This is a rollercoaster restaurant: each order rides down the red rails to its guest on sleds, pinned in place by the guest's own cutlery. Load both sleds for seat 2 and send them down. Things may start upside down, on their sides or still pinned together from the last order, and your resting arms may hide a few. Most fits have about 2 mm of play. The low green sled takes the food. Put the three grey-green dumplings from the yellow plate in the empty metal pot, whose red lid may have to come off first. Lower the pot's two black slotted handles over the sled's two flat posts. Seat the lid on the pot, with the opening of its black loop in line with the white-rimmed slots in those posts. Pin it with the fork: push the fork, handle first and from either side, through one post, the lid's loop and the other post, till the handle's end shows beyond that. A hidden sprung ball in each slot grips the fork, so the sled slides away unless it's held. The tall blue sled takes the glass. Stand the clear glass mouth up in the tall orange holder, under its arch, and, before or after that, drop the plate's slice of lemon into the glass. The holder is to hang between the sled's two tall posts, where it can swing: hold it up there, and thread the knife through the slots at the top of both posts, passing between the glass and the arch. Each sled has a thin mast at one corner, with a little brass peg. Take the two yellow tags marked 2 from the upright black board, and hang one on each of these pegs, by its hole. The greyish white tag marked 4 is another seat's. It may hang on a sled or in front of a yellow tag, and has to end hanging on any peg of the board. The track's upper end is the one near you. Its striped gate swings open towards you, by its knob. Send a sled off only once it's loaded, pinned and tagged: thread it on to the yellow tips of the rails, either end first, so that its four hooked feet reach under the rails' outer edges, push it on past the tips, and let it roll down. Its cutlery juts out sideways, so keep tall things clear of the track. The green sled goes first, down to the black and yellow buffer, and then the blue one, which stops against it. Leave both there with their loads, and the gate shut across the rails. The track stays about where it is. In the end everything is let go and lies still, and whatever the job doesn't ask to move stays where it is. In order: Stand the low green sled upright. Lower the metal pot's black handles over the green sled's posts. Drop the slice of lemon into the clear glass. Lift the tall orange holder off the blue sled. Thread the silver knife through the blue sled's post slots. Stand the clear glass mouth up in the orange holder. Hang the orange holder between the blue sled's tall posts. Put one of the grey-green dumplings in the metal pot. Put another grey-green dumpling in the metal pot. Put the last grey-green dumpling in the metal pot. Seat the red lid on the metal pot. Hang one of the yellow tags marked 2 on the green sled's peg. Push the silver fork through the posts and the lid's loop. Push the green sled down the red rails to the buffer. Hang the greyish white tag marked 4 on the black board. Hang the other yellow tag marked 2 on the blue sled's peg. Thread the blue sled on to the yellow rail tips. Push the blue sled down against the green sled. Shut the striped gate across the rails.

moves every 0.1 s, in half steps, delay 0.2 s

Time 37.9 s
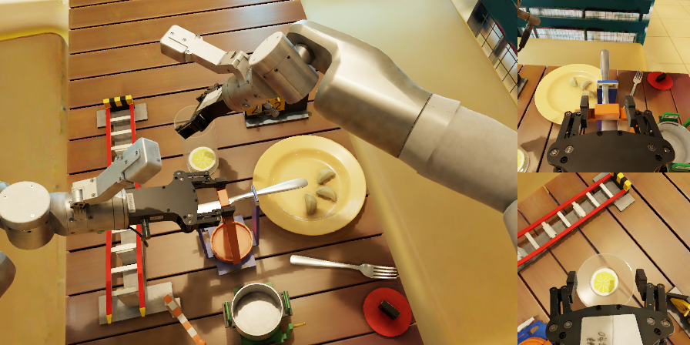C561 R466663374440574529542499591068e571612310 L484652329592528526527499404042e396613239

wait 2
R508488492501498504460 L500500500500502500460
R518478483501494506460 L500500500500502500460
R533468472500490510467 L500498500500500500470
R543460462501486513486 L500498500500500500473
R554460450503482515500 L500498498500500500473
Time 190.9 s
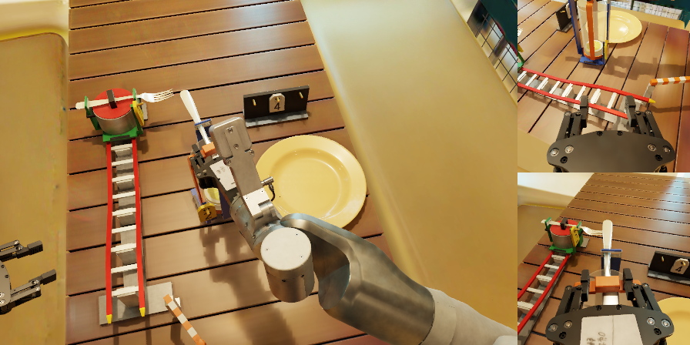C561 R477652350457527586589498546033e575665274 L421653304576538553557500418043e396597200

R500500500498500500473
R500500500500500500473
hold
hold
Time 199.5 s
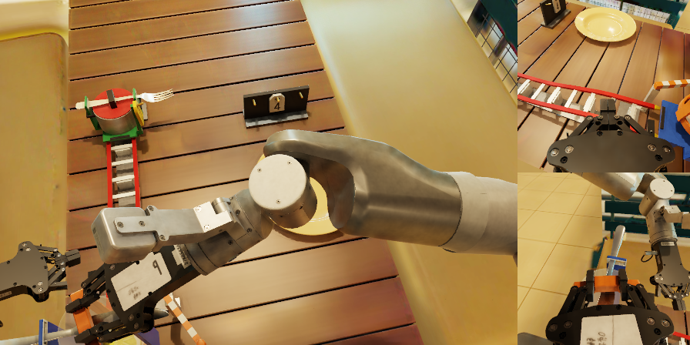C561 R449628277415530456454499589028e580629305 L429664310581536547553492415000e393605211

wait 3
R499498504
R498498510
R497498516
R496498518
R495498521
R495500523
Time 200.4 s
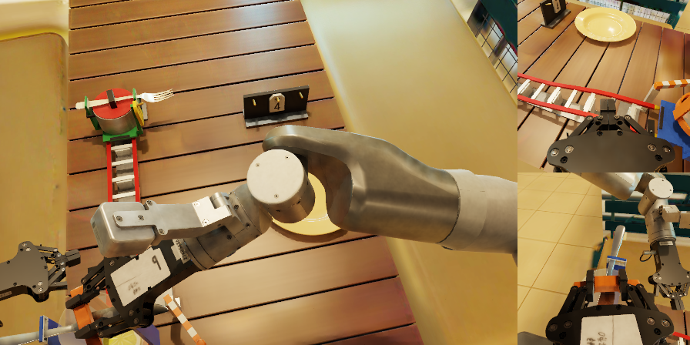C561 R448628279415530456454499589028e580628306 L429664310581536547553492415000e393605211

R495500523
R495502523
R495502523
R495502523
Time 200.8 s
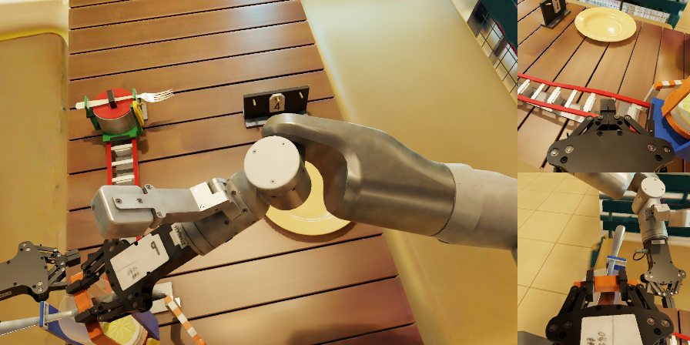C561 R447628283415530456454499589028e579627306 L429664310581536547553492415000e393605211

R494500525
R494500527
R494502527
R495502523
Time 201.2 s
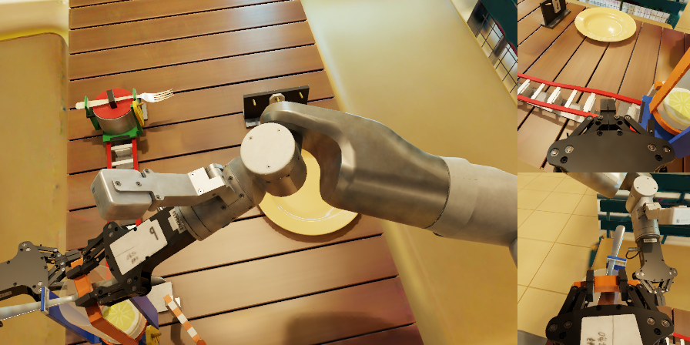C561 R446628288415530456453499589028e578626306 L429664310581536547553492415000e393605211

R496500520
R497500512
R498500510e494506499
R497500512
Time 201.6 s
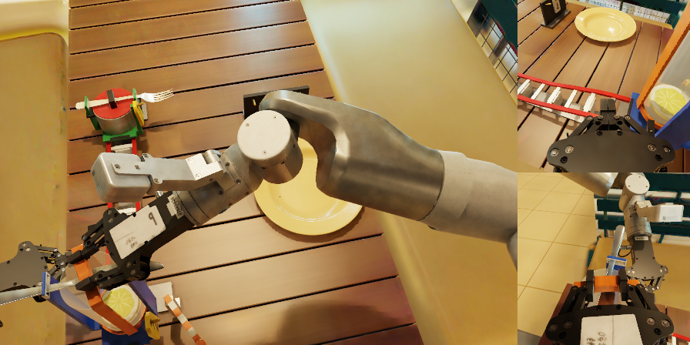C561 R446628292415530456454499589028e577625307 L429664310581536547553492415000e393605211

R497498516
R497498516
R497496512
R499496506
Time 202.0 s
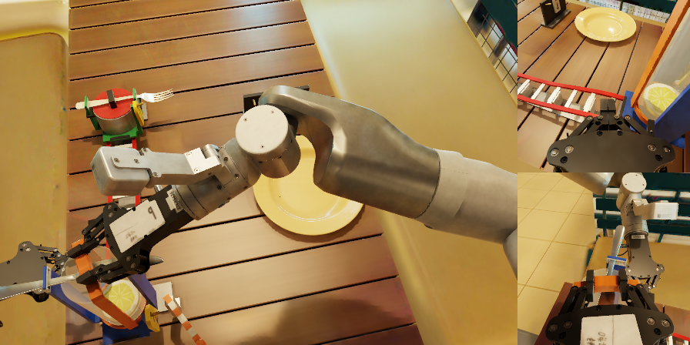C561 R445629294415530456454499589028e576626307 L429664310581536547553492415000e393605211

R499496504
R500496502
R500496502
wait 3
L498502500497506503500
R499498504 L496504499497512505500
R499498506 L493496505499512506500
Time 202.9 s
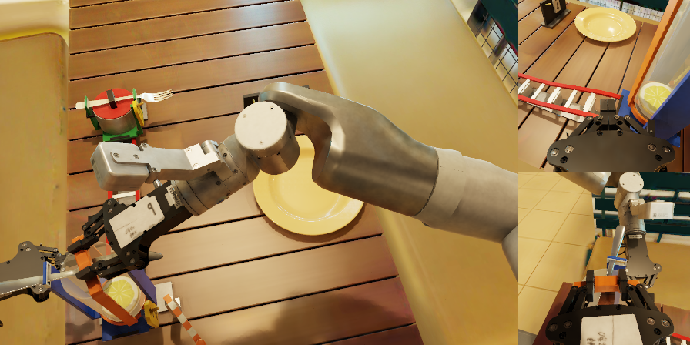C561 R445629295415530456454499589028e576625307 L429664310581536546552492415000e393605211

R497498503 L493496505499510504500
L495494505
L495496505
L495496503
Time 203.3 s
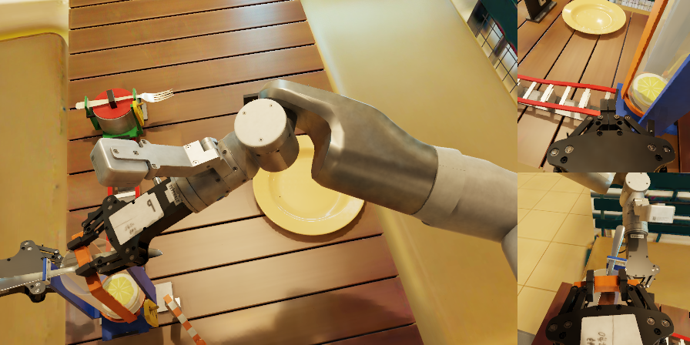C561 R445629296415530456454499589028e575625307 L428665309584540538545491411000e393606214

L497496503
L498498502
hold
hold
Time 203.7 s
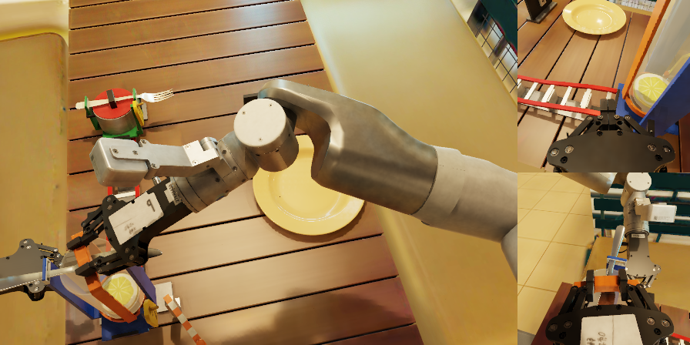C561 R445629296415530456454499589028e575625307 L428665309583540538545492411000e393607215

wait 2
R499500504
R498500508
R497500516
R496500518
R495502521
R495504521
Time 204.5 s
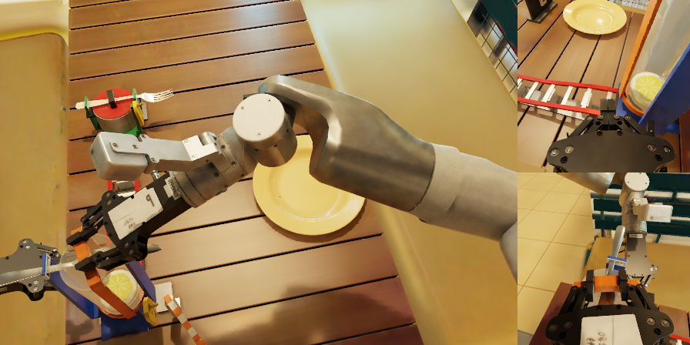C561 R444628298415529456454499589028e574625307 L428665310583540538545492411000e393607215

R494504525
R494506525
R494508527
R494508525
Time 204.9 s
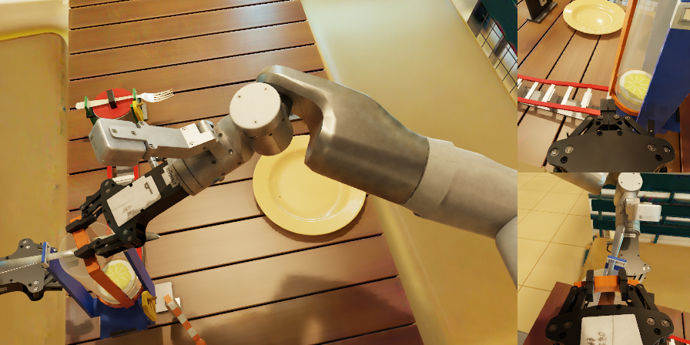C561 R443628302415529456453499588028e572623307 L428665310583540538545492411000e393607215

R497506516
R500510510
R500516508
R498518508500510498490
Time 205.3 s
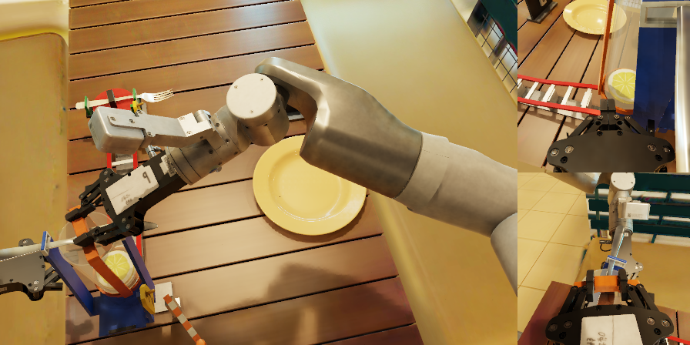C561 R442629305415529456453499588028e571623308 L428665310583540538545492411000e393607215

R499520504499520496490
R502520500498522498490
R502518500498522498490
R502522500498516498490
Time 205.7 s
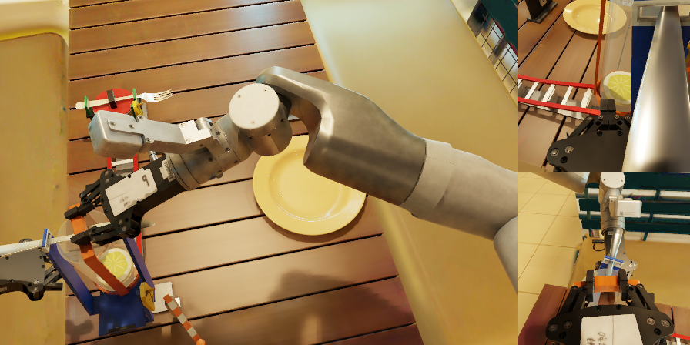C561 R441630306411529464461498592028e573625307 L428665310583540538545492411000e393607215

R504522499498510498490
R503520503499506496490
R505516503
R503512503
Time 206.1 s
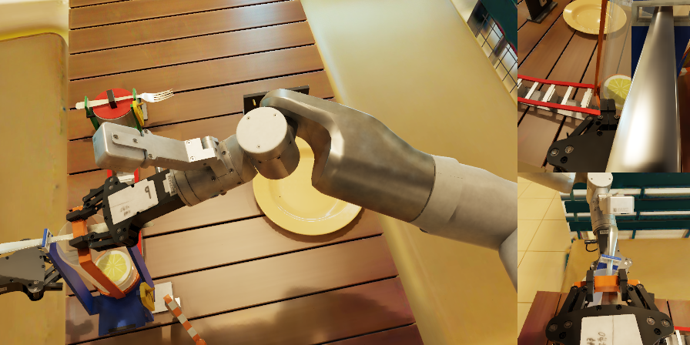C561 R441631306408529472470498596028e576628306 L428665310583540538545492411000e393607215

R503512505
R503512505
R505512505
R503510505
R502508502
R500506500
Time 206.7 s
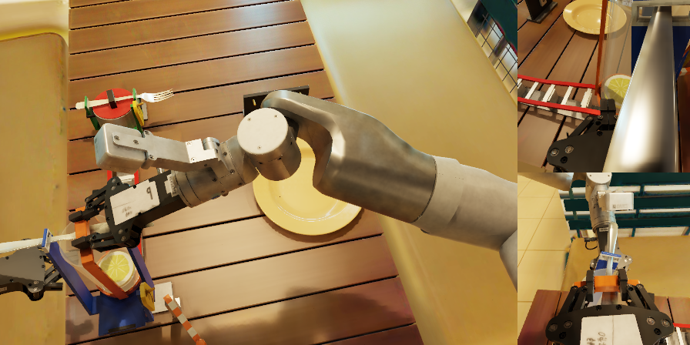C561 R441632306408530473471499596028e576629306 L428665310583540538545492411000e393607215

R500504500
hold
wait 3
R501502494
R502502490
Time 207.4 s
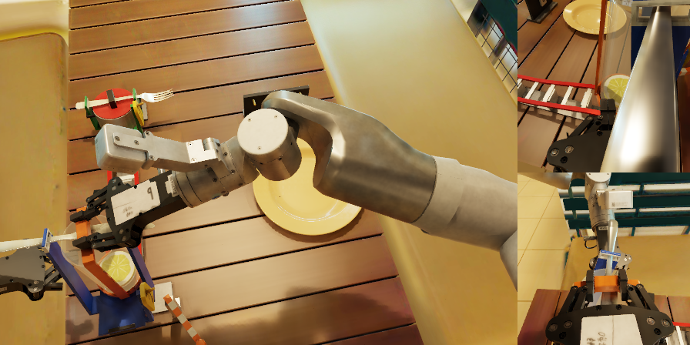C561 R441633306408530473471499596028e576629306 L428665310583540538545492411000e393607215

R503502486
R505502487
R505502487
R503500486
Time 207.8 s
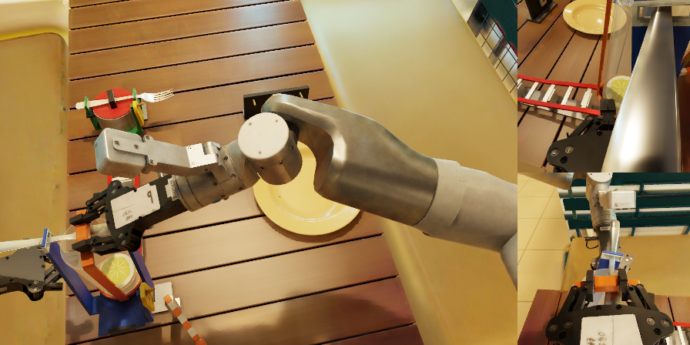C561 R441633305408530473472498596028e576629305 L428665310583540538545492411000e393607215

R503500488
R503502497
hold
hold
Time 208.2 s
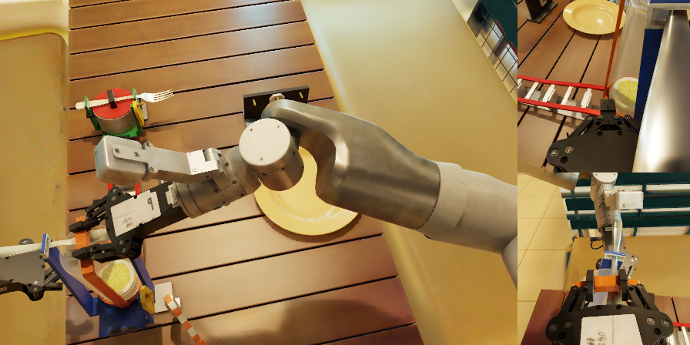C561 R442632302408530473471499596028e577630305 L428665310583540538545492411000e393607215

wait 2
R499492504 L501498496
R498486508 L502498492
R498482510 L502498490
R497482505 L502500492
R496478501 L502502490
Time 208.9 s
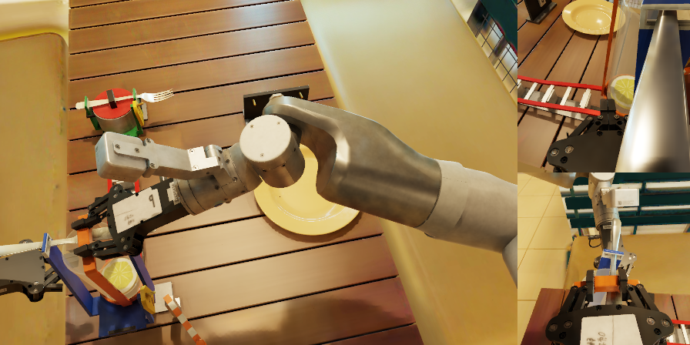C561 R442633304409531473472500596028e577629305 L428664309584540538545492411000e393606214

R496480501 L501502486
R497480503 L501502484
R498482502 L501504484
R496484499 L503504484
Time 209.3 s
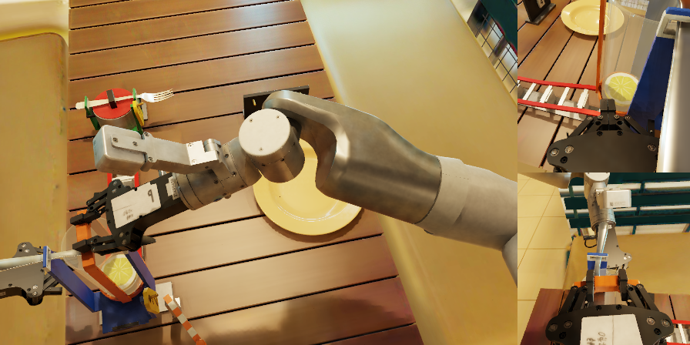C561 R442631304409531473472500596028e577628306 L428664307583539538545493411000e393605213

R496486499 L502504490
R496488499 L501504494
R498488500 L501504496
R498486498 L501504496
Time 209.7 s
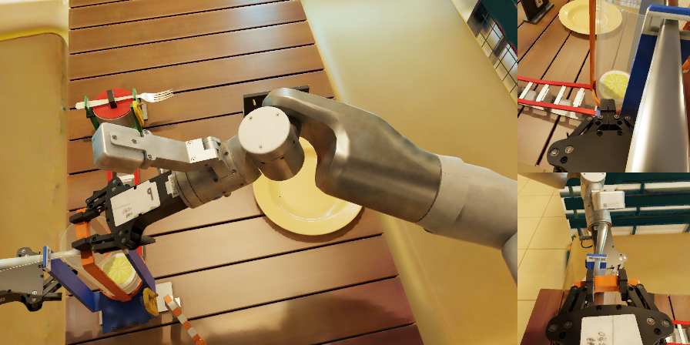C561 R442631305409531473472500596028e576628306 L429664306583539538545492411000e393604211

R498490498 L501504496
R498494498 L501504496
R498496498
hold
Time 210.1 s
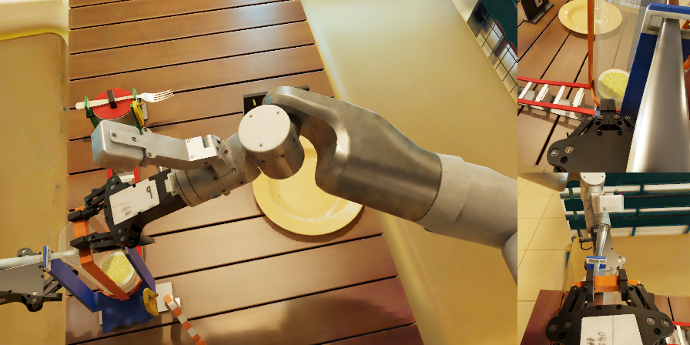C561 R442630305409530473472499596028e576628306 L429664305583540538545492411000e393604211

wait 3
R499500504 L499500504
R498500508 L498500508
R497502512 L497500512
R497502514 L497500514
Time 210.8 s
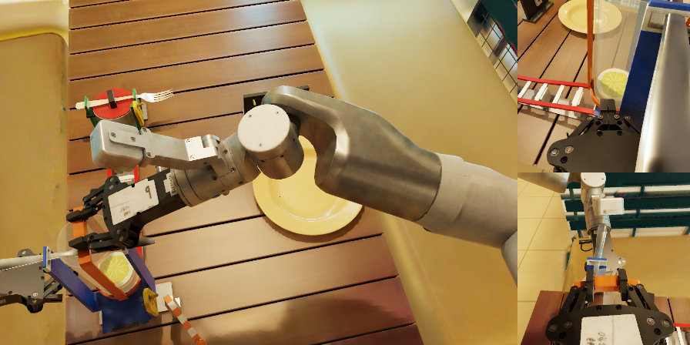C561 R441629305409530473471499596028e576628306 L429664305583540538545492411000e393605211

R497502512 L497498516
R498504510 L497498514
R499508506 L497496512
R500514502 L497496512
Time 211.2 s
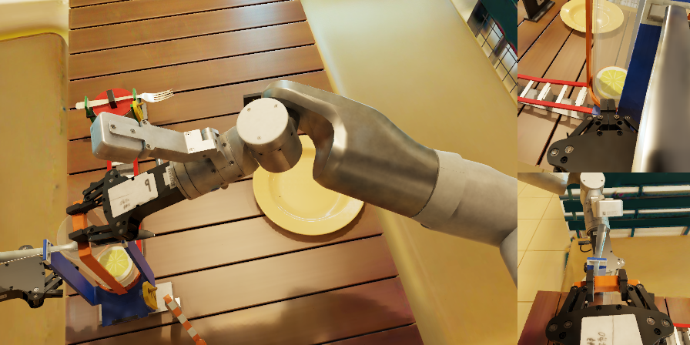C561 R441629307408530473471499596028e575627306 L428665307583540538545491411000e393606213

R500518500 L497496512
R500520500 L498498510
R502520500 L499496506
R502520500 L501496504
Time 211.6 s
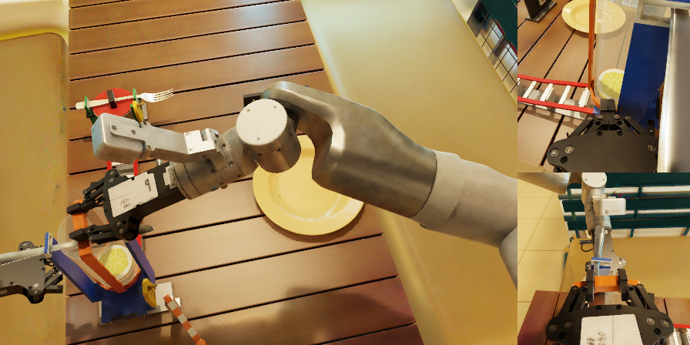C561 R441630307408530473471498596028e575627306 L428665309583540538545491411000e393606214

R502516500 L501496504
R502514502 L499496504
R502512502 L500498502
R502510502 L500498502
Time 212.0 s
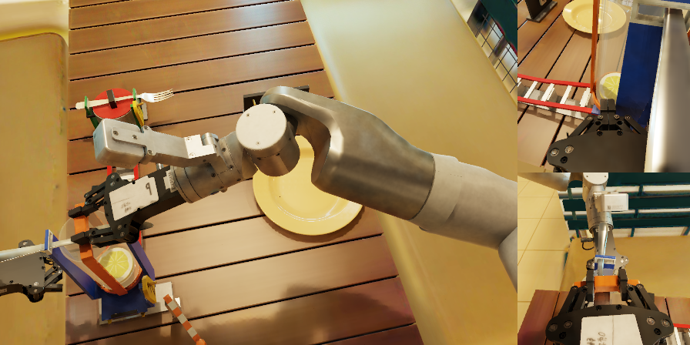C561 R441632307408529473471499596028e575628306 L428665309583540538545492411000e393606214

R502510502
R502510502
R502508502
hold
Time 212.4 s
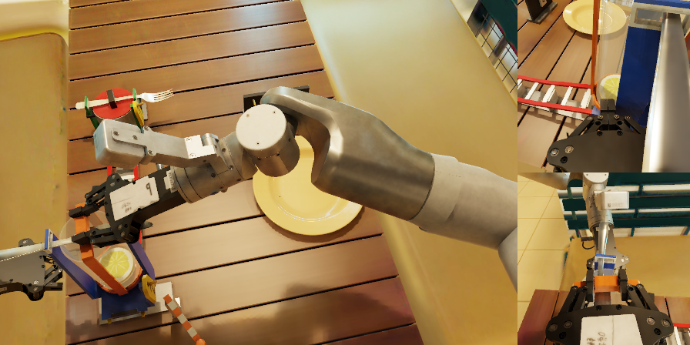C561 R441633307408530473471499596028e575628306 L428665309583540538545492411000e393607215

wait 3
R501500496
R502498492
R502498490
R501498494
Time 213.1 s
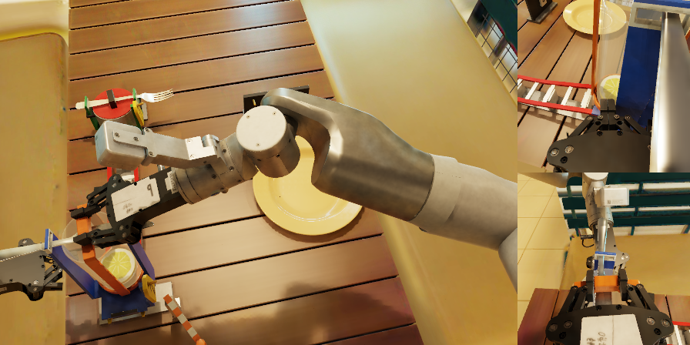C561 R441633307409530473471499596028e576628306 L428665309583540538545492411000e393607215

hold
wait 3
R500500498500500502514
R500500500500500502514
R504480501500500500513
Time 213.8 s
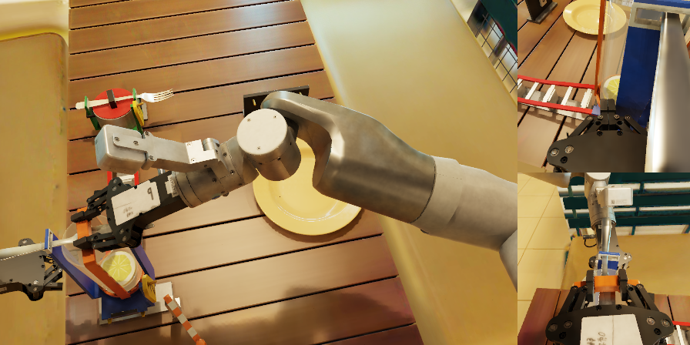C561 R441633306409530473471499596028e576629306 L428665309583540538545492411000e393607215

R508464502
R532456505502502498500
R556464508503504497500
R543480509501504496500
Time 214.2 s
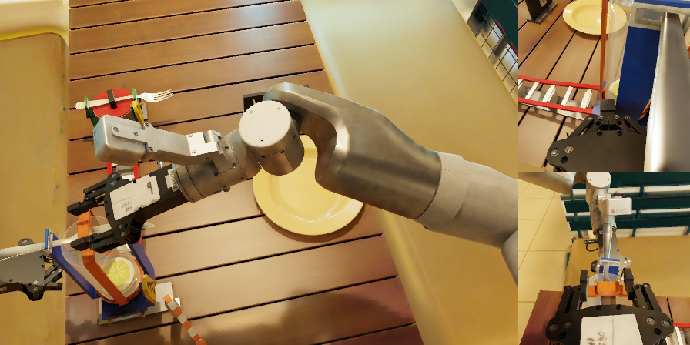C561 R443628306409530473471500596041e577627306 L428664309583540538545492411000e393607215

R547496502504506493500
R563508493503508486500
R567506494503508488500e554510485
R563518491505510487500e549514482 L497498497
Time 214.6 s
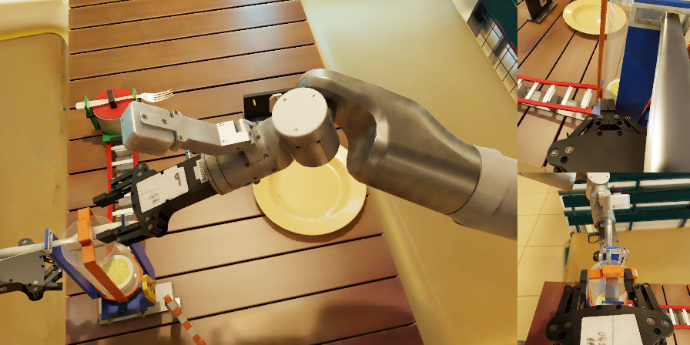C561 R453625306409535476475500597041e586626306 L428664309583540538545492411000e393607215

R563530485503512484500 L493496496
R557530484501510484500 L491496496
R541544480502508482500 L485494495
R530562476502508480500 L481492492
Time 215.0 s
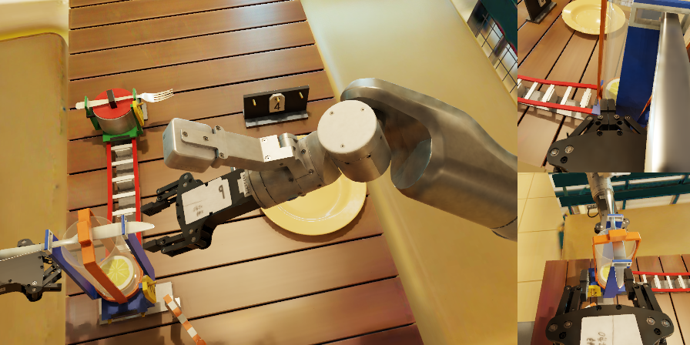C561 R466628304412545484482500598041e595627303 L427664309584540538544492411000e393606215

R523562472502506482500 L481492494
R514566472500506484500 L475488490503492503500
R508570473500508482500 L470484487507484506500
R505568468500506482500e496500501 L473486484507484506500
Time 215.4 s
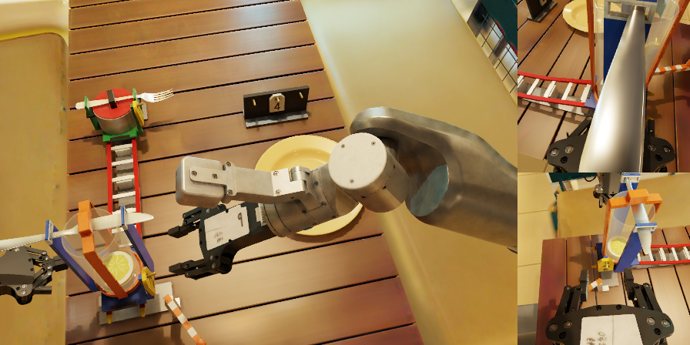C561 R472638301417556491489499599041e599629301 L424663308583540539545492411000e393605213

R503566466500504484500e495494505 L476490480505486505500
R508568475502506482500 L476490480503484505500
R508564473501504484500 L478490481503486505500
R503540476500500490500e493494505 L487496485502492502500
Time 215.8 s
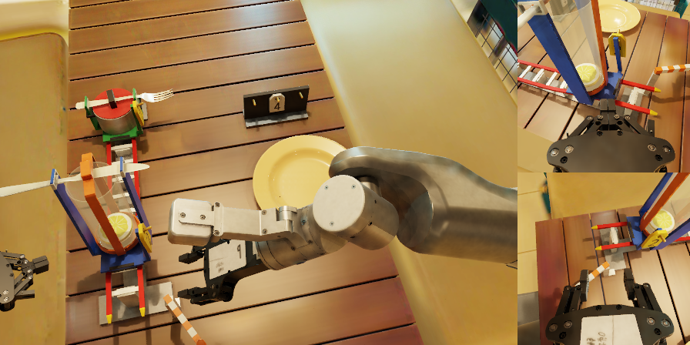C561 R473651296425566496495500600041e598630301 L419659306576541550555499417000e394601206

R502534482498502491500e496484509 L495502493
R504532491502504490500 L501504496
R505534487502502492500 L503504497
R501526484499500494500e494484509 L501504496
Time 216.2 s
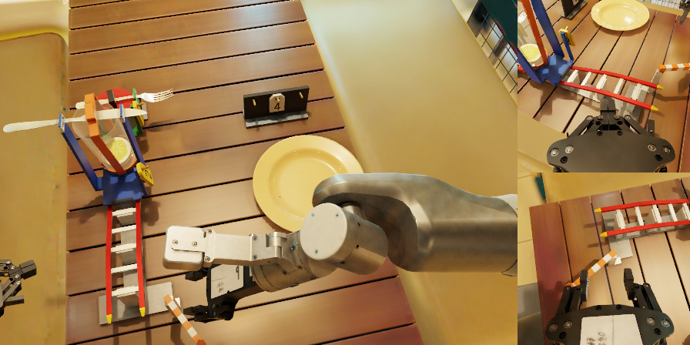C561 R474660293430571499498500600041e596630301 L416658304573541554559501420000e395598202

R501524486499502494500e497472514 L501504496
R503518497503502495500
R501518494
R502516492499500496500e495474511
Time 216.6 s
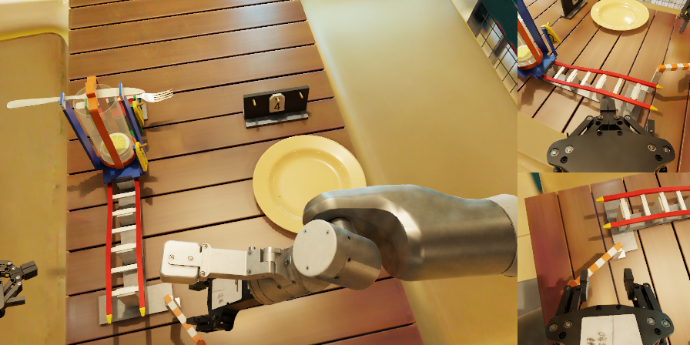C561 R474664291433574500499500600041e595628303 L416658304573541554559500420000e395598201

R502516492e495466513
R502516500503500495500
R502512500
R500506498
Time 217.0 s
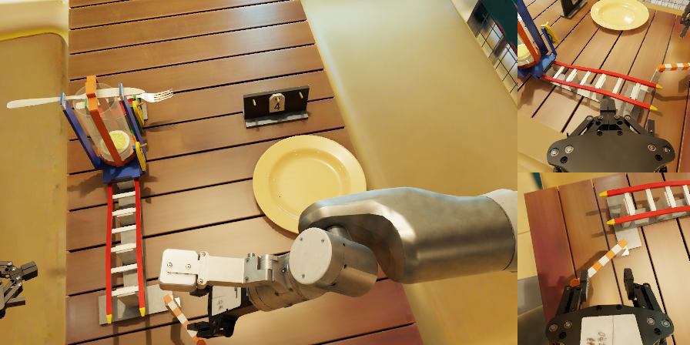C561 R474667289434575500500500600041e594624304 L416658304573541554559500420000e395598201

hold
hold
hold
hold
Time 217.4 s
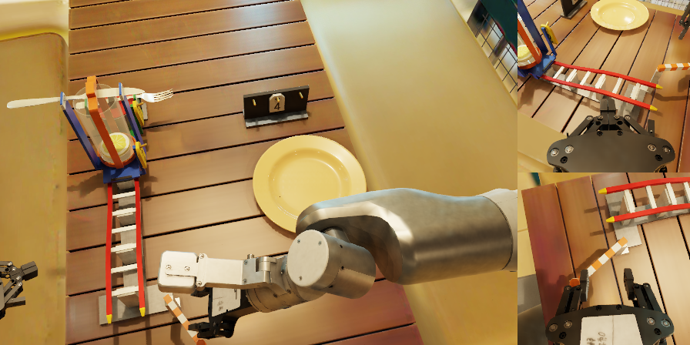C561 R474667289435576500500500600041e594624305 L416659304573541554559500420000e395598201

hold
hold
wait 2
R500500500500502500460
R500500500500502500460
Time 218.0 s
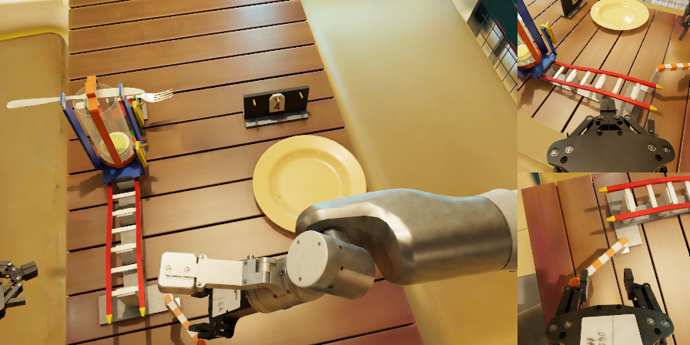C561 R474668289435576500500500600041e594624305 L416659304573541554559500420000e395598201

R500514498500500500472e501482504
R500526498500500500492e503482505
R505538505
R505540507
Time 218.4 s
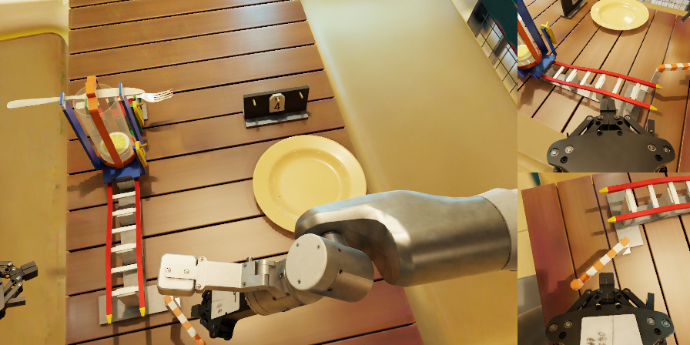C561 R474669289435576500500500600000e593623305 L416659304573541554559500420000e395598201

R498544500
R493544492
R475528472
R460510458
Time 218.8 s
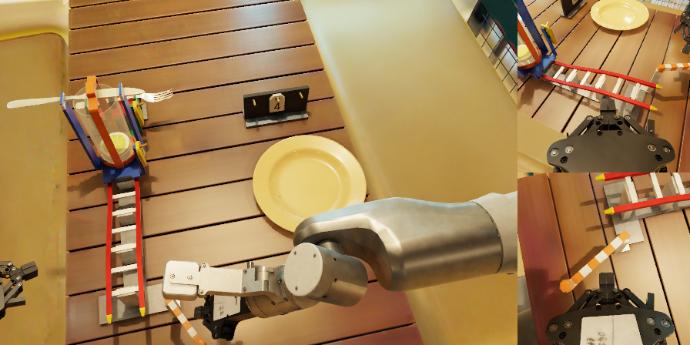C561 R474677290435576501500498600000e592624305 L416659304573541554559500420000e395598201

R445500459
R437500468
R436500486
R435500496
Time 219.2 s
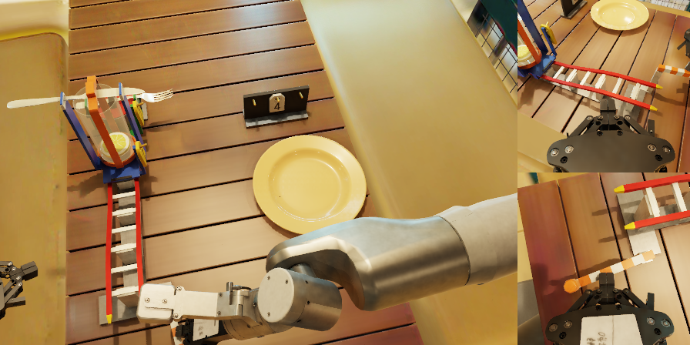C561 R465679283436577501500499600000e583628305 L416659304573541554559500420000e395598201

R461500502
R469500510
R469500520
R468500524e472480506
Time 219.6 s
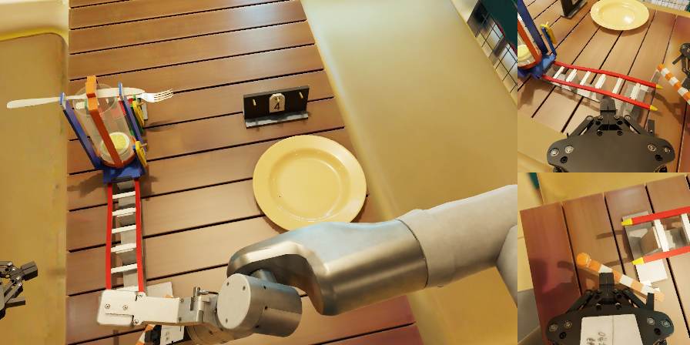C561 R455679282435576501500499600000e572630305 L416659304573541554559500420000e395598201

R477498520e480482506
R484500517
R486500517
R488500516
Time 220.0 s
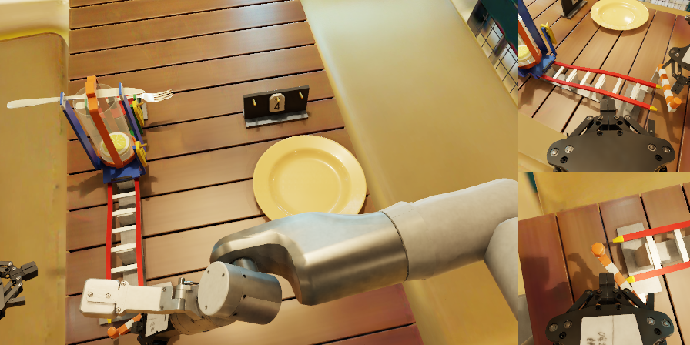C561 R450679285436576500500499600000e568627306 L416659304573541554559500420000e395598201

R493500515
R493500513
R493500515
R493500515
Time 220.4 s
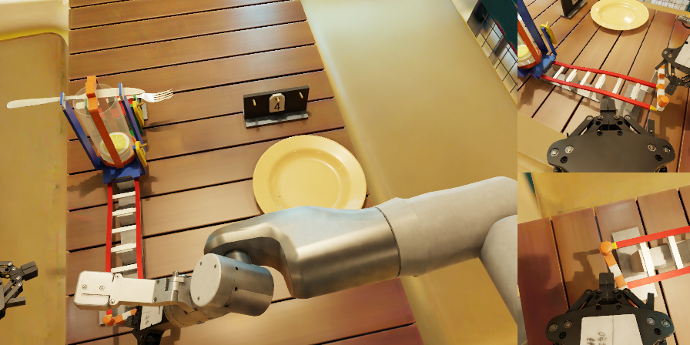C561 R448679288436577500500500600000e566626306 L416659304573541554559500420000e395598201

R495498513
R496498509
R499500506
R499500504
